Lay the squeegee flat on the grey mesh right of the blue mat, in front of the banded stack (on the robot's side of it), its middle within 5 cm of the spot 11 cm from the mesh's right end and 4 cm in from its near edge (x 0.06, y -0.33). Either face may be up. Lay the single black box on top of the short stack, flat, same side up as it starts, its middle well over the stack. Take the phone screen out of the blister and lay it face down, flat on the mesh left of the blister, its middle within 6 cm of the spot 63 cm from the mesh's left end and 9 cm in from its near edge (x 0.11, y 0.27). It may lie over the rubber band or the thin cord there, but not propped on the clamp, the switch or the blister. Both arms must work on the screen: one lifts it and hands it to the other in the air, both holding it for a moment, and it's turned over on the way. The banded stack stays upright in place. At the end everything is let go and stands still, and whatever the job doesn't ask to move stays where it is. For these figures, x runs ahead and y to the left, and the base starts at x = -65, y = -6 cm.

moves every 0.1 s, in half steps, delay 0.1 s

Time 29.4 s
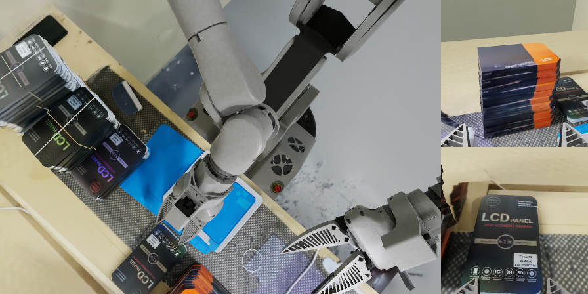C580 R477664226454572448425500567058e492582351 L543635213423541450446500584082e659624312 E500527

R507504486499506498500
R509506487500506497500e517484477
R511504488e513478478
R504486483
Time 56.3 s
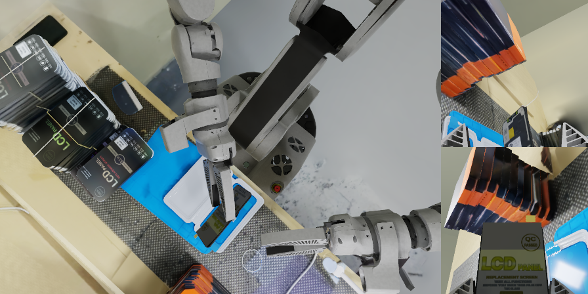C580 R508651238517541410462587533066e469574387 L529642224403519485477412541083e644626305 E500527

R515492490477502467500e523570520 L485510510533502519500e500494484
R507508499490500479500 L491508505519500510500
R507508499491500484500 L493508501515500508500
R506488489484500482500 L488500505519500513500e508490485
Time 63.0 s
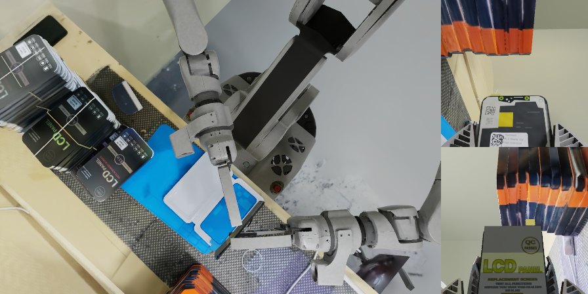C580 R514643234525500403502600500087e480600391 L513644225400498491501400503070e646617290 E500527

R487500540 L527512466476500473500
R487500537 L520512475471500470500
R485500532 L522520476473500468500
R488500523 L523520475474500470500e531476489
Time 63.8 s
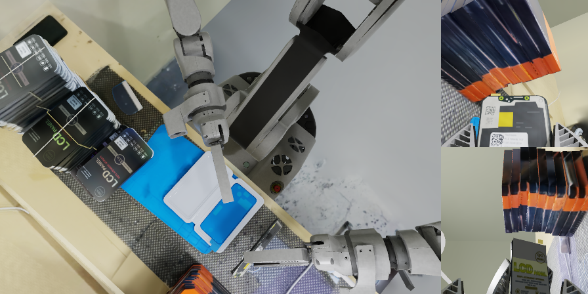C580 R510642244525500403501600500087e478598401 L523650216406530486467412533070e656610286 E500527

R496500514 L520518475473500468500
R496500514 L520516475474500470500
R498500513 L519514473472500471500
R499500514 L517512474471500470500
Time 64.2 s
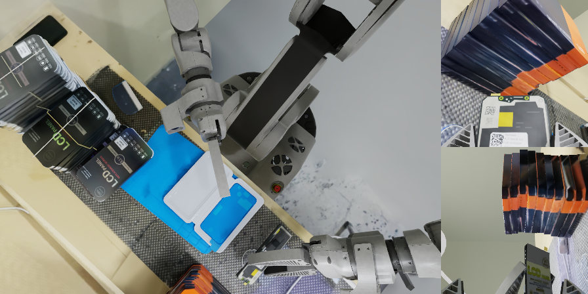C580 R509643247525500403501600500087e477597403 L528655211415549478447431549070e657607284 E500527

R498498513 L517510474471500470500
R496498514 L516508476472500471500
R496498514 L514512477472500471500
R496498514 L514516477472500471500
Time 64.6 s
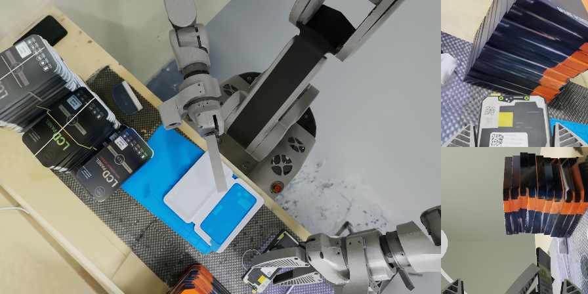C580 R507642249525500403501600500087e477596405 L531658207427561468435454560070e657605282 E500527

R496498514 L517516474472500471500
R496498514 L517526474472500471500
R496498511 L517532477472502471500
R498498507 L508516482483500483500
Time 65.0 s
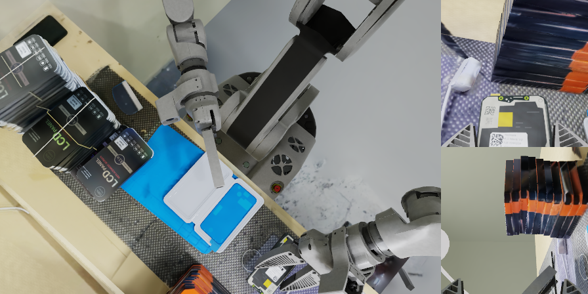C580 R506642251525500403501600500087e476595407 L535664204439567458429477566070e655604280 E500527

R501498507 L504510483487498488500
R502500509 L505518485485498486500
R499500508 L502520490485500486500
R501500507 L501508489491500492500
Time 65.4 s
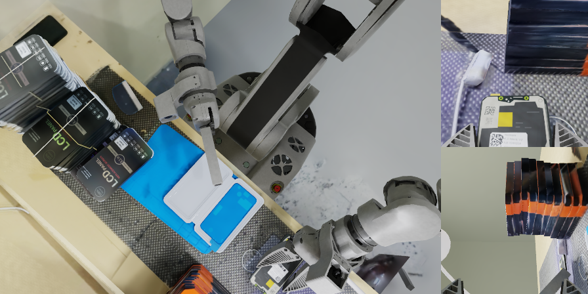C580 R505641253525500403501600500087e476594408 L538670202449570450427496568069e653604279 E500527

R502500506 L498504491
R502500506 L498506491
R501500504 L498510494
R501498504 L499512496
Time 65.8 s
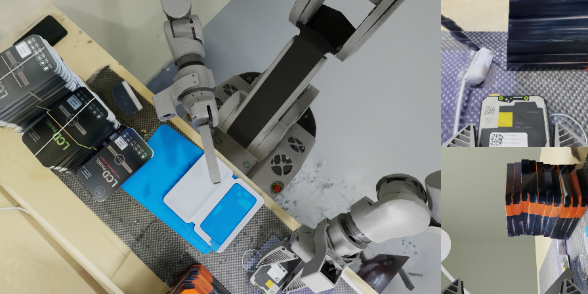C580 R504641253525500403501600500087e476594409 L537672201450570448427499568069e652605279 E500527

R502498506 L500514494
R502500506 L500514494
R503502503 L502508496
R504500502 L500502497
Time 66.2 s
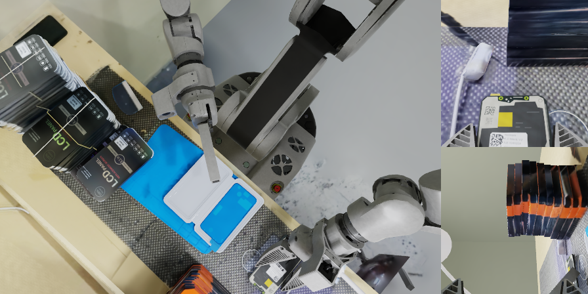C580 R504641254525500403501600500087e476594410 L537674201450570448427499568069e652605279 E500527

R504502502
R504502502 L499498496
L499498496
L499498496
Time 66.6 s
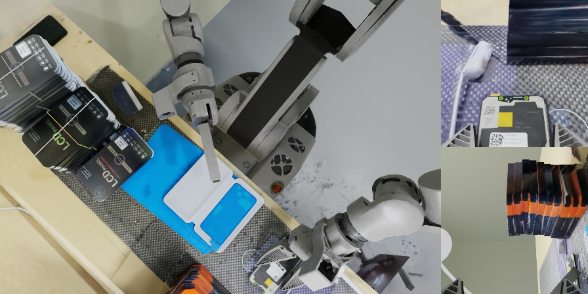C580 R504641254525500403501600500087e476594410 L537675201450570448427499568069e652605279 E500527

L499498496
hold
hold
L499500498497500500514
L499500498500500500513
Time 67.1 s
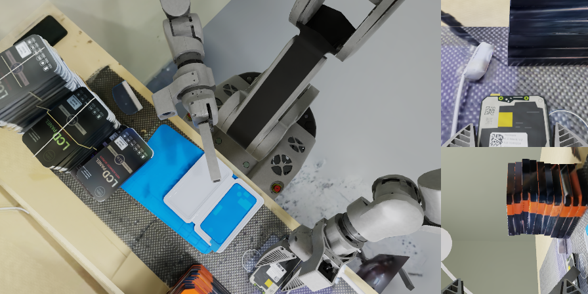C580 R504641254525500403501600500087e476594410 L537675200451569447427500568071e652605279 E500527

L500502503500500500509
hold
hold
hold
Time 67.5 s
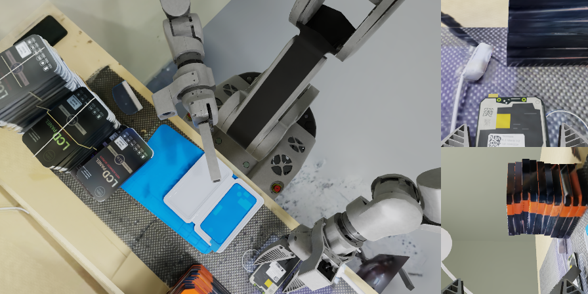C580 R504641254525500403501600500087e476594410 L537675200450569448427500568080e652605279 E500527

L507478502
L512456508
L519446526
L530446538
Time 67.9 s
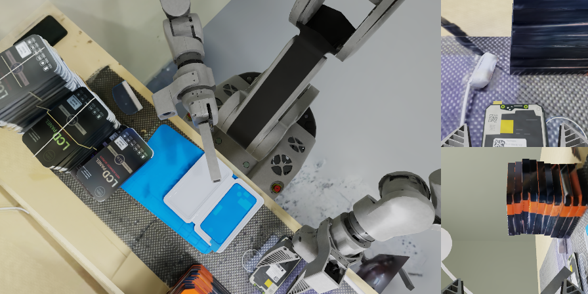C580 R504641254525500403501600500087e476594410 L538670201450569447426500568080e653605280 E500527

L539444548
L543442556
L526470539
L509498519e517490501
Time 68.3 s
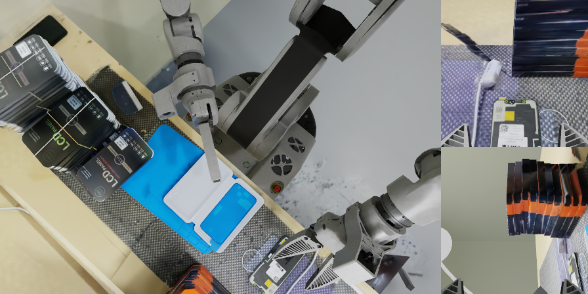C580 R504641254525500403501600500087e476594410 L546656209451568446426500568080e659605284 E500527

L501506507e510488496
hold
L500504503
L500502503
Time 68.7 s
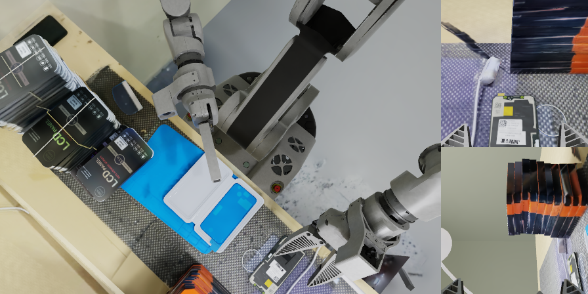C580 R505641254525500403501600500087e476594410 L546656210451569447427500568080e661604284 E500527

hold
hold
hold
hold
hold
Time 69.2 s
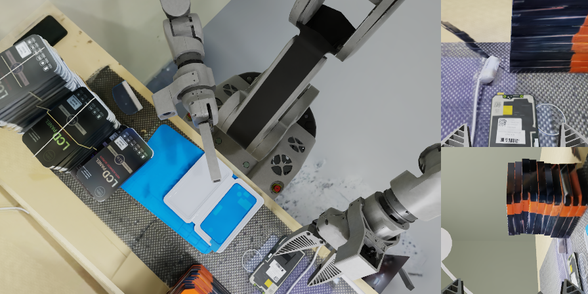C580 R505641254525500403501600500087e476594410 L546656210451569447427500568080e661604284 E500527

hold
hold
hold
hold
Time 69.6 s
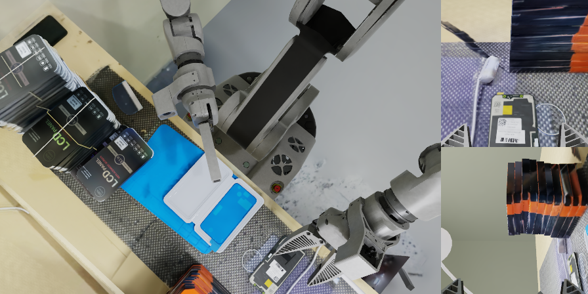C580 R505641254525500403501600500087e476594410 L546656210451569447427500568080e661604284 E500527

hold
hold
hold
hold
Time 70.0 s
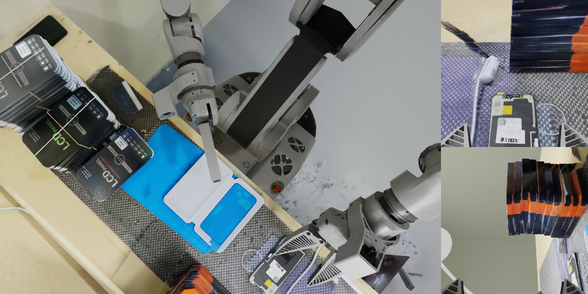C580 R505641254525500403501600500087e476594410 L546656210451569447427500568080e661604284 E500527

done
